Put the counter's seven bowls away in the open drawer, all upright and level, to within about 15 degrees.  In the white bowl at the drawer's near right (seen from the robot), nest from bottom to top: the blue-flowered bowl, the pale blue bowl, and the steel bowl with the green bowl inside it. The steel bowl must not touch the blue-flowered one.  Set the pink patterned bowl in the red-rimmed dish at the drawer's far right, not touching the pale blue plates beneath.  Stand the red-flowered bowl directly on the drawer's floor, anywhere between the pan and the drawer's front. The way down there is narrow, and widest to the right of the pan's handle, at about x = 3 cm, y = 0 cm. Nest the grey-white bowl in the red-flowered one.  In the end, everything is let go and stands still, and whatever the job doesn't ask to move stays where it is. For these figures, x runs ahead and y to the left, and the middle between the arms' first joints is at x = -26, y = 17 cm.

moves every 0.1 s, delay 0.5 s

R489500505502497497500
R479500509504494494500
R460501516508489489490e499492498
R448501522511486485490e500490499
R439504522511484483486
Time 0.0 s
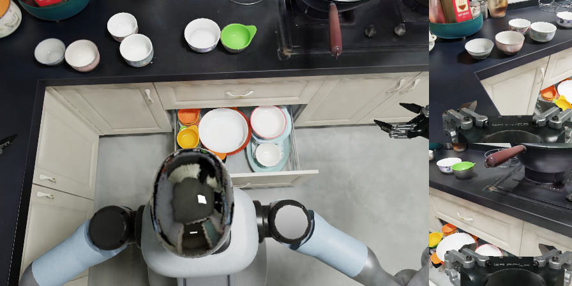C572 R627699339456559567584502554104e620687214 L345698325536559573590498457104e367686202

R436503524511484483491
R433502525511483483488
R432501525510483483492
R432501525508483484488
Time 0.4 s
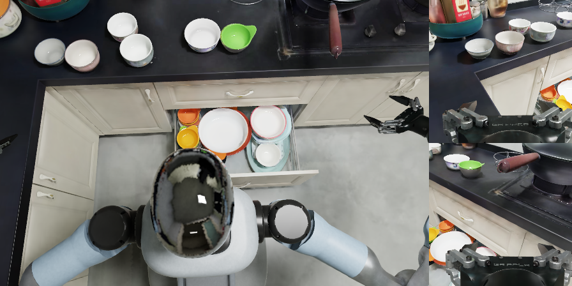C572 R618698345456559568578487562099e620687215 L345698325536559573590498457104e367686202

R432500525506484485491
R433501525504485486487
R433501525502486487491
R434501525499487488487
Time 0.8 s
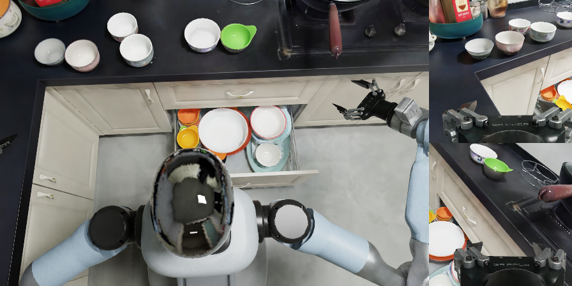C572 R594699356456560567556460572085e623686221 L345698325536559573590498457104e367686202

R434501525497487488491
R436500527494489490487
R436498528492490491491
R437498529491492491487
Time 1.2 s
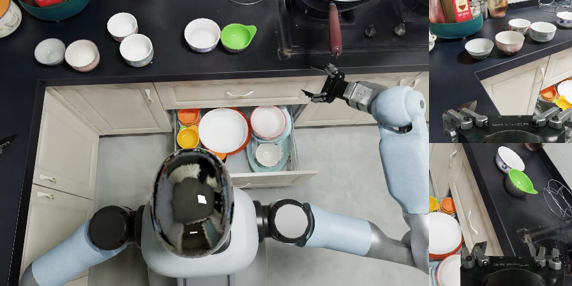C572 R568700369456565562529445578071e629684243 L345698325536559573590498457104e367686202

R437499529489493492491
R438499529489493492488
R440499530489493492492e437454559
R444499529489494492488e434451547
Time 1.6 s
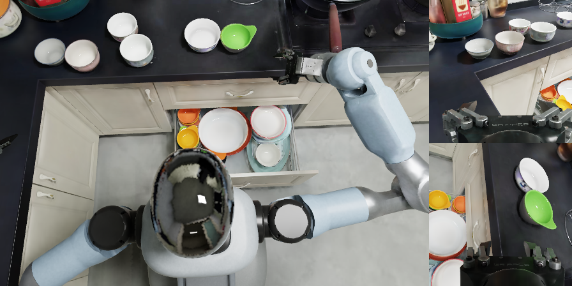C572 R541701380458577549506449586056e626680280 L345698325536559573590498457104e367686202

R451498531491495491492
R464498524493497494492
R476498517495499496500
R491498511e481482503
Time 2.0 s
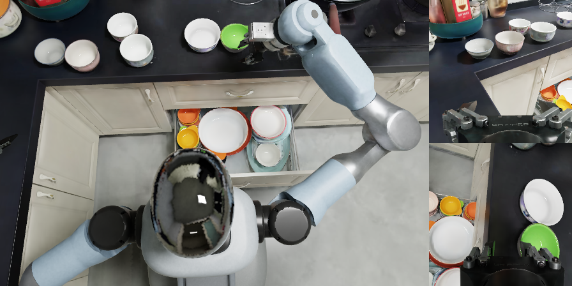C572 R514702391463588530489463592042e607671313 L345698325536559573590498457104e367686202

R497498505e495486497
R505498504
R502499501
R501500501
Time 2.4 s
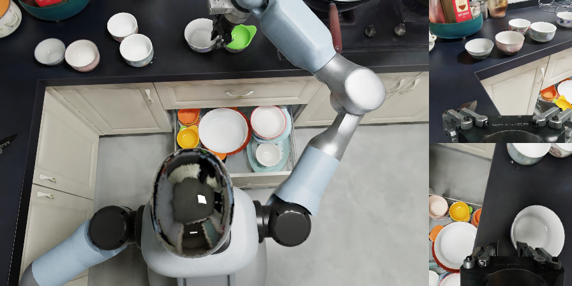C572 R496702400470594516478477595032e584657329 L345698325536559573590498457104e367686202

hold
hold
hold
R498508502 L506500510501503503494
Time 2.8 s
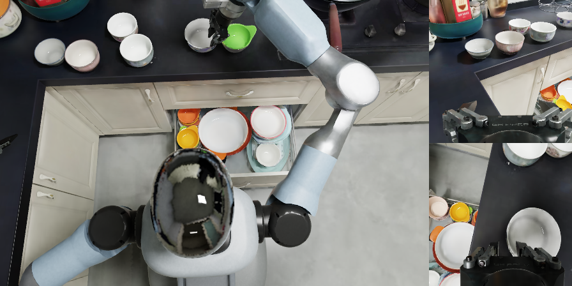C572 R494702402471595515478479595030e580653330 L345698325536559573590498457104e366686202

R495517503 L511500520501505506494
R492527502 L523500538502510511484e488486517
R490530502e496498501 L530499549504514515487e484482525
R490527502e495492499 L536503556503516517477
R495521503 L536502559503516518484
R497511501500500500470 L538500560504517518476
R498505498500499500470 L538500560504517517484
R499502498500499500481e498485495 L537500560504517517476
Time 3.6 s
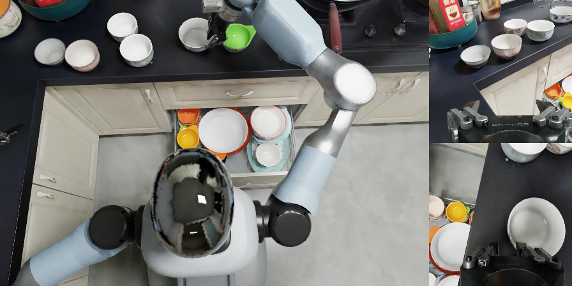C572 R492708404470594515479478595030e579655331 L350698336535560572586510449092e363684208

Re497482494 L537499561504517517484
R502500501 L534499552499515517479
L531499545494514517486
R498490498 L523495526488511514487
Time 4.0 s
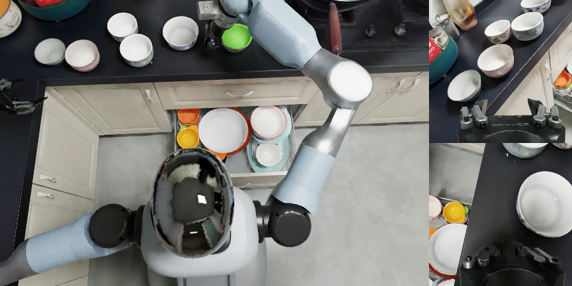C572 R490715405471594515479478595010e578654331 L365699359535565567566533433066e355682226

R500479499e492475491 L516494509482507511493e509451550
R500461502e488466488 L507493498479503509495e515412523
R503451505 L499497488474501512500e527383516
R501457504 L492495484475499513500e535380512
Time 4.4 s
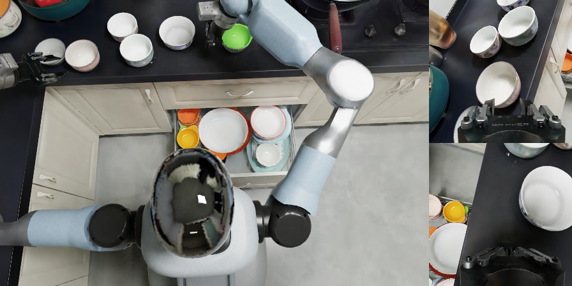C572 R490715405471594515478478595000e577650330 L380701381531574560538548421041e351683253

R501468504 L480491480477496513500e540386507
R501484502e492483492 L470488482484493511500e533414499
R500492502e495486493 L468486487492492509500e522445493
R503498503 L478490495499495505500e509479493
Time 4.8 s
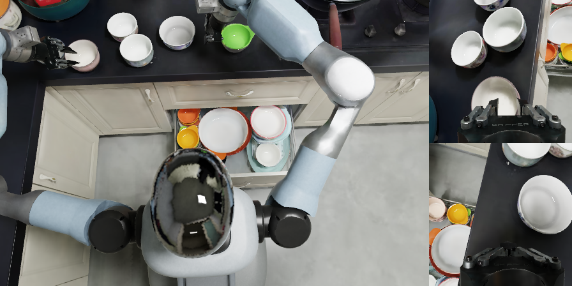C572 R490705404471595514477479595000e574643328 L389701385528586542523536410031e355673273

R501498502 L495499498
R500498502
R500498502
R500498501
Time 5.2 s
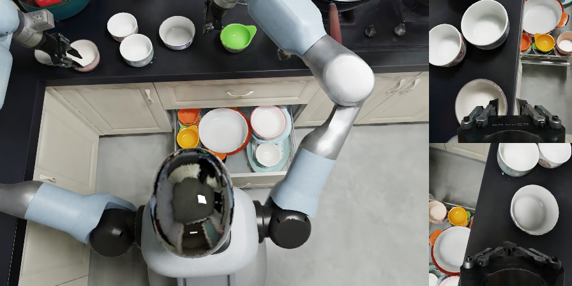C572 R489695404470594514478479595000e571637326 L389701381518596522520518404030e363647277

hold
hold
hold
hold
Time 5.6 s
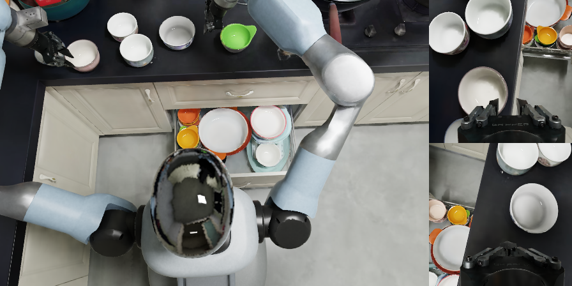C572 R490695404471595515478478595000e571636325 L386700380515596522522518404030e365643276

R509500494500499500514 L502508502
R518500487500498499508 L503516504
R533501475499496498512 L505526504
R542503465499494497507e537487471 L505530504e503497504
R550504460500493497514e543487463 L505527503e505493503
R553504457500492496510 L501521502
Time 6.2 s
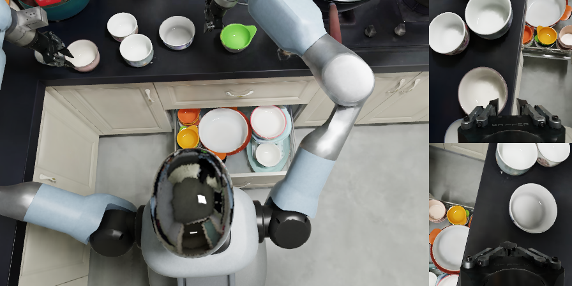C572 R490695404471594515478478595001e572635324 L386700381515596522522519404030e365643276

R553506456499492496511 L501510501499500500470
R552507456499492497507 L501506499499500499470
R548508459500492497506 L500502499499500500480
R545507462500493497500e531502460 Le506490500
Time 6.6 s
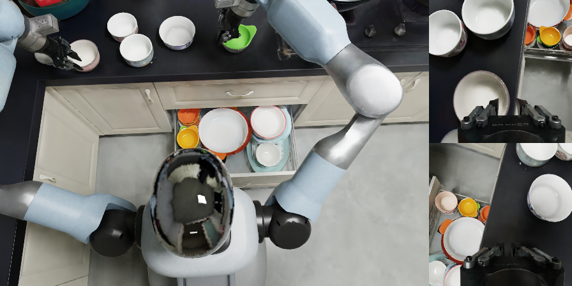C572 R504695394472595513471479594015e584633316 L388709383516596523522519404030e365643277

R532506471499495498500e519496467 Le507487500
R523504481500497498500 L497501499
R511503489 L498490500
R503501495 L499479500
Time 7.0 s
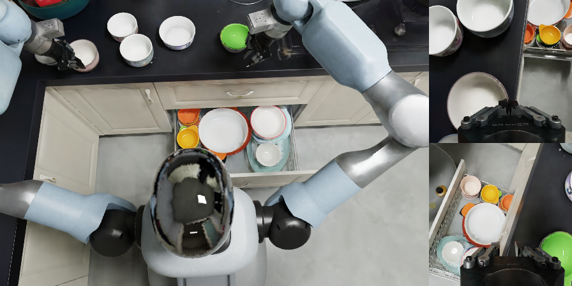C572 R525697376475596509461481590027e601634300 L389713383516596522521518404003e366642278

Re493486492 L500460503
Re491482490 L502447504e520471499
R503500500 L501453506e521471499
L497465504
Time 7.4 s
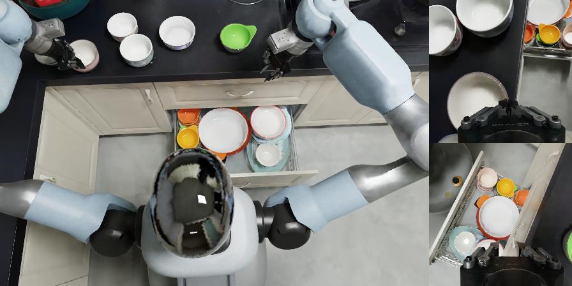C572 R537698366477597508454482587029e608634289 L389713383515597521521517404003e368639278

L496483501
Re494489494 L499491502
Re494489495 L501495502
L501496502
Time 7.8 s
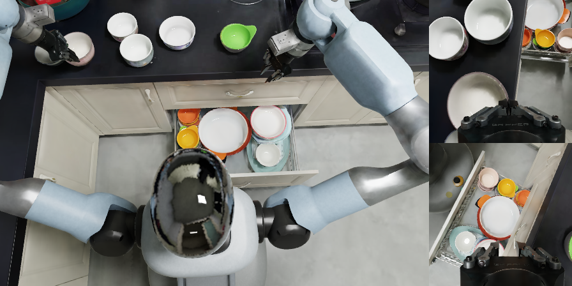C572 R537698365477597508454482587029e607631286 L390699382516597520521516404003e371634278

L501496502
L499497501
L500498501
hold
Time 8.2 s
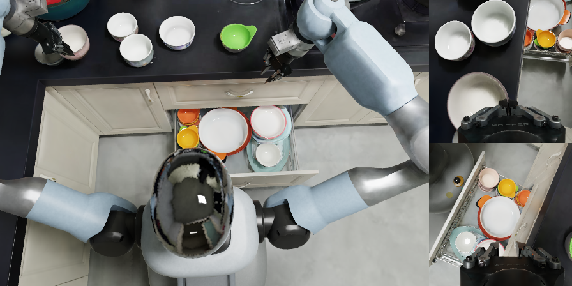C572 R537699365477597507454483587029e606630286 L388694383515597520522517404003e374631278

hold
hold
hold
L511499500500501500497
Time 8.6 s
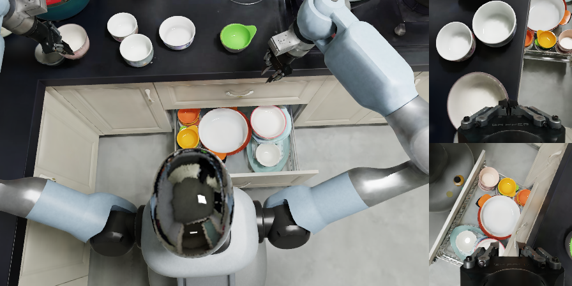C572 R537699365478597508454483587029e606629285 L389693383515597521522517404003e374630278

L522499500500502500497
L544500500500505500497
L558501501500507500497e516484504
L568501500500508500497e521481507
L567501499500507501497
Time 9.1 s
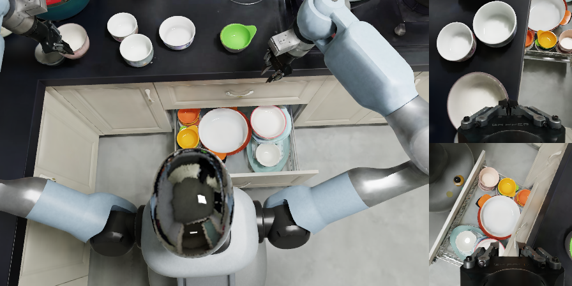C572 R537698365478597508454483587029e606629285 L389693383515596521522518404003e375629278

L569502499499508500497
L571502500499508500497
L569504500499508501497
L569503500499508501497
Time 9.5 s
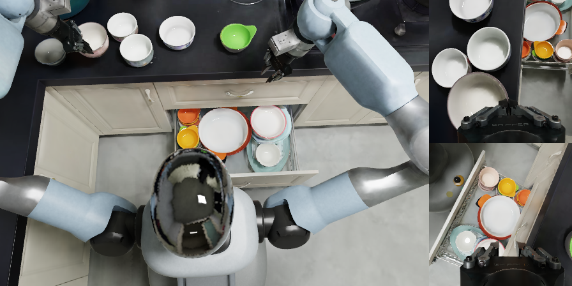C572 R537698365478597508454483587029e606629285 L407692383518596521516518403003e379626279

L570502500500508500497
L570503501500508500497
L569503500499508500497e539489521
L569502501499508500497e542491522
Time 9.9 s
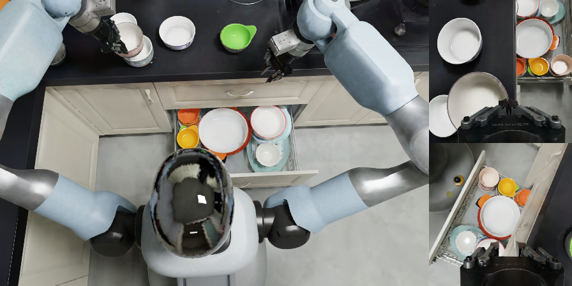C572 R537698365478597508454483587029e606629285 L435692383519596519506518402003e388620284

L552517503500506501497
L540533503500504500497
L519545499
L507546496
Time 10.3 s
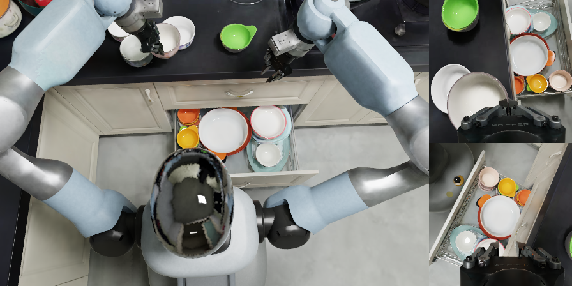C572 R537698365478597508454483587029e606629285 L464692382521596517495518402003e400616292

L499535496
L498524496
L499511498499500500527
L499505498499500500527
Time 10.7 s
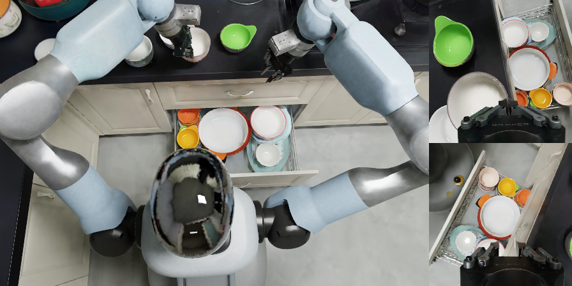C572 R537698365478597508454483587029e606629285 L483700383522596516488519403003e411615299

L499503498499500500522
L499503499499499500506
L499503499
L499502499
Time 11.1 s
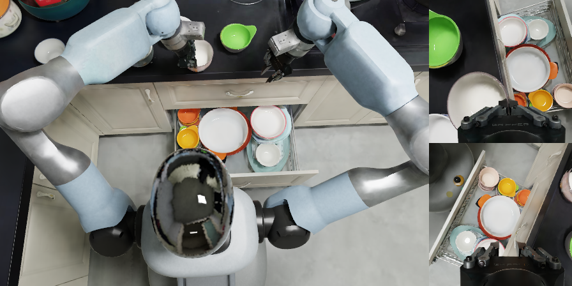C572 R537698365478597508454483587029e606629285 L484711382522596515487519403005e411618303

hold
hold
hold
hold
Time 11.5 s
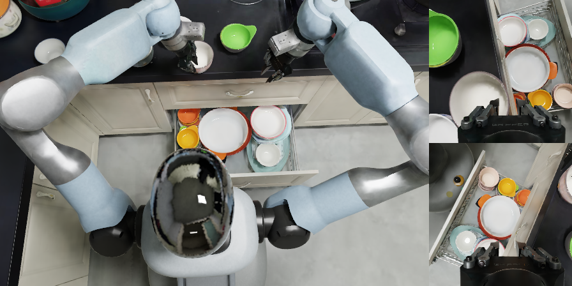C572 R537698365478597508454483587029e606629285 L484712382522596515488518402029e411619303

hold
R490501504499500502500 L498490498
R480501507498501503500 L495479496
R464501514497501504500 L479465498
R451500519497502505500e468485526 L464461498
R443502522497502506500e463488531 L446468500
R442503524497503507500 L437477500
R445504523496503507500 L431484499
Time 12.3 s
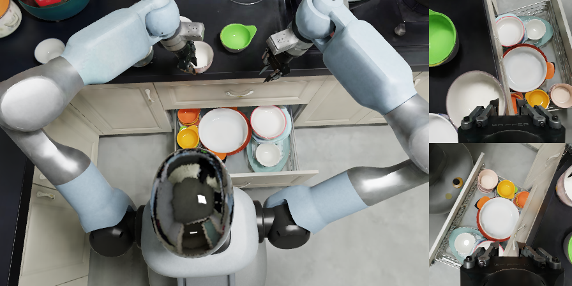C572 R534699366476597507454482587029e604628287 L483711381522597513488516402029e410618302

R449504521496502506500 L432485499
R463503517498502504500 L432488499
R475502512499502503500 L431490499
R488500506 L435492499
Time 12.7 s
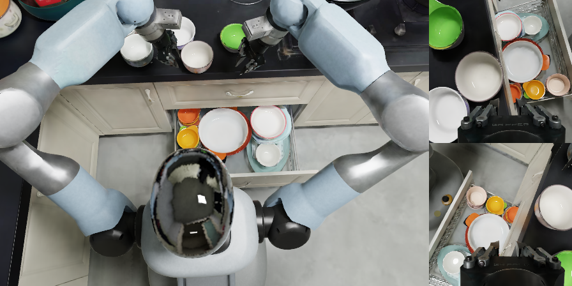C572 R514699374468595504458482589029e592624298 L467698380522597514487517402029e402616294

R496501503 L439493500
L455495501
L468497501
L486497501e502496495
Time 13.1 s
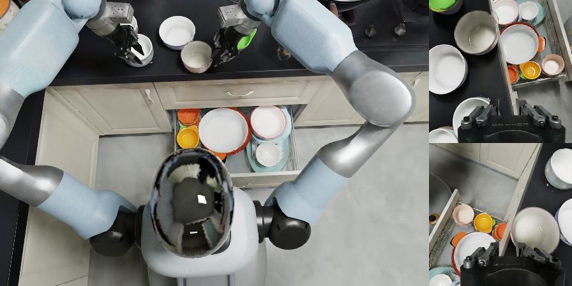C572 R496700382461592501461482590029e582625309 L439694379522597514487517402029e390620286

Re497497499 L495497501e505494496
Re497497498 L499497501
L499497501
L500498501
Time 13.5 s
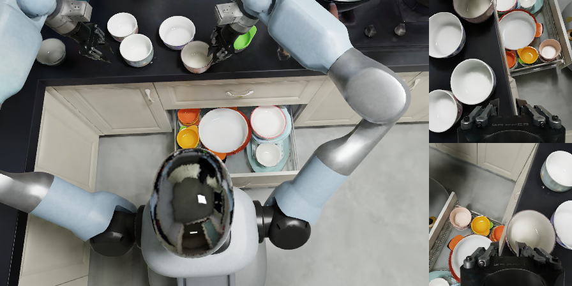C572 R494700383460592501462482591029e580625311 L418693379522597514488517402029e382624282

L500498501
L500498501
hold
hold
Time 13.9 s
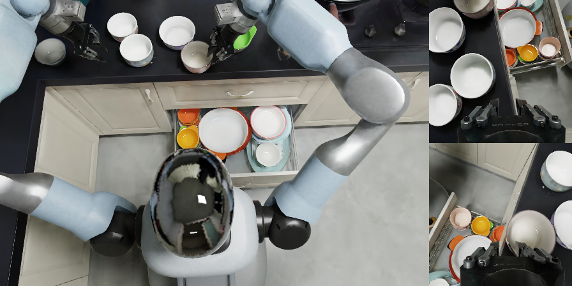C572 R494701383460592501462483591029e580625311 L415693380522597514488517402029e382623281

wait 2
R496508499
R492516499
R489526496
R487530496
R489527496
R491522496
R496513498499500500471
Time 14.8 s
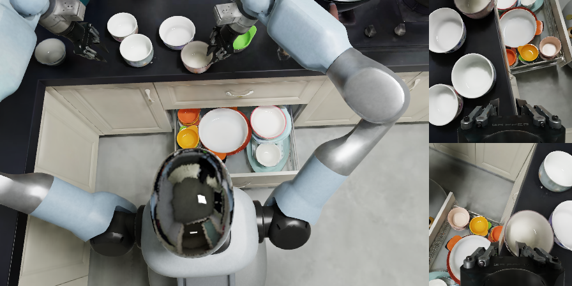C572 R493702384459591502462481591029e579625311 L415692380522597515488517402029e383623281

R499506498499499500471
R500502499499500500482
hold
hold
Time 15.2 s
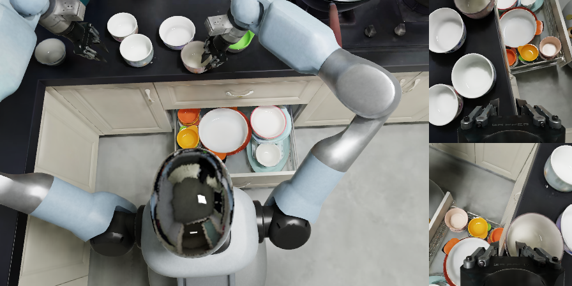C572 R488711383459591502462481591029e578627314 L415692380522597515488518402029e383623281

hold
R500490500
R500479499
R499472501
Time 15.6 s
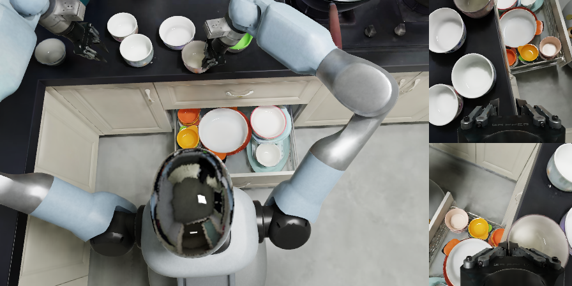C572 R487713383459591501462482591005e577627315 L415692380522597515488518402029e383623281

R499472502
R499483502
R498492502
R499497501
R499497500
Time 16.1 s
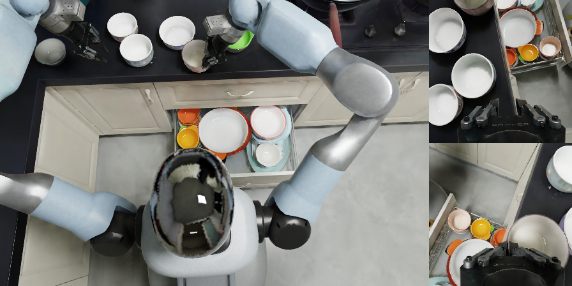C572 R488709382460592500462484591005e577627315 L415692380522597515488518402029e383623281

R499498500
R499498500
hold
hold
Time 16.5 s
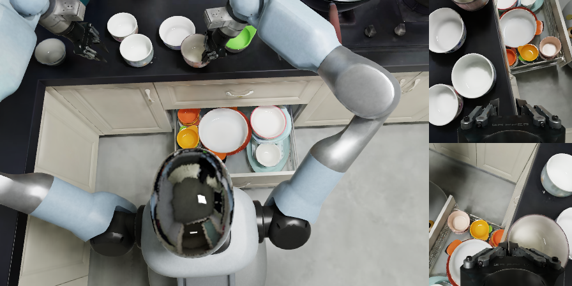C572 R488704383460592500462483591005e576625313 L415692380522597515488518402029e383623281

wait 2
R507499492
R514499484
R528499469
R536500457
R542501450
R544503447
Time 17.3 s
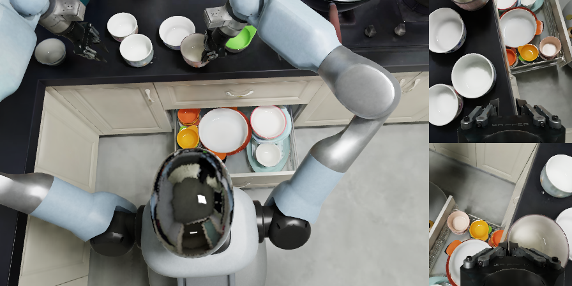C572 R488703382459591500462483591005e578625312 L415692380522597515488518402029e383623281

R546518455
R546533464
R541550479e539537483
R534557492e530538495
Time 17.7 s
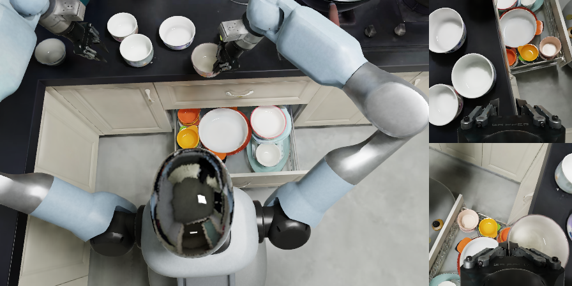C572 R499702369459591501463482591005e590625301 L415692380522597515488518402029e383623281

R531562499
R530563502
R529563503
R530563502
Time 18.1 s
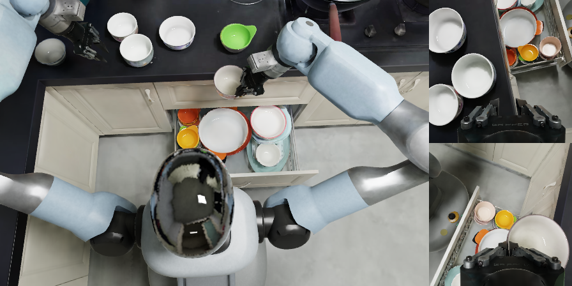C572 R517711354460591502463482591005e608632286 L415692380522597515488518402029e383623281

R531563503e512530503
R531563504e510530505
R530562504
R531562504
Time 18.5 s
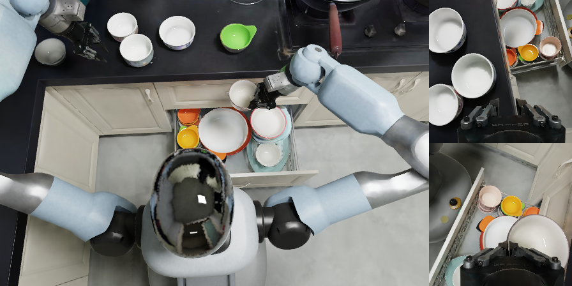C572 R530734355460591502462481591005e617646285 L415692380522597515488518402029e383623281

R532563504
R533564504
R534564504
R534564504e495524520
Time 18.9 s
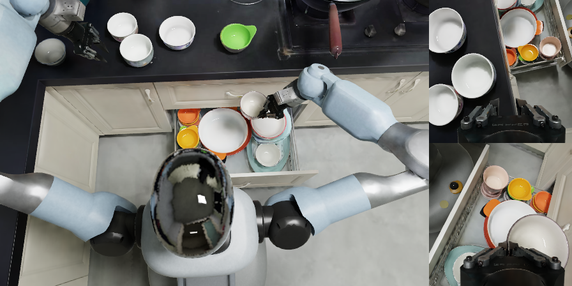C572 R542759357459591501462482590005e621656287 L415692380522597515488518402029e383623281

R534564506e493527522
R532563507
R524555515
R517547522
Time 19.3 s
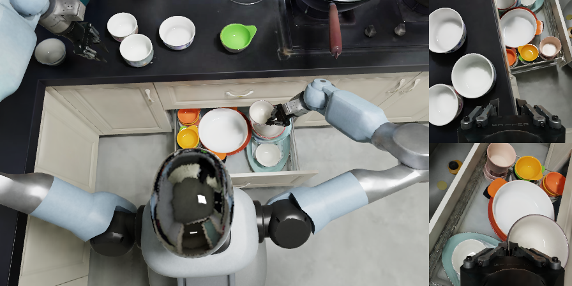C572 R554783359459591502462481591005e620663292 L415692380522597515488518402029e383623281

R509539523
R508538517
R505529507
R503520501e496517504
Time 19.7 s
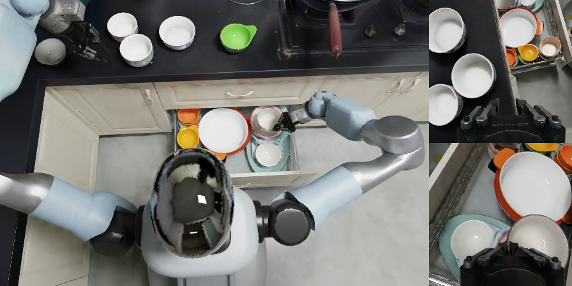C572 R566808362459591501462482591005e617673303 L415692380522597515488518402029e383623281

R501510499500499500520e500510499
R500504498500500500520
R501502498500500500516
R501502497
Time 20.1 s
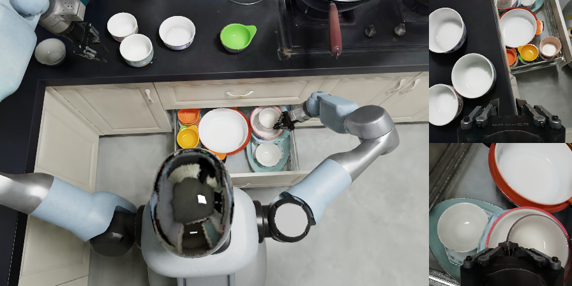C572 R569823370459591501462482591005e609682314 L415692380522597515488518402029e383623281

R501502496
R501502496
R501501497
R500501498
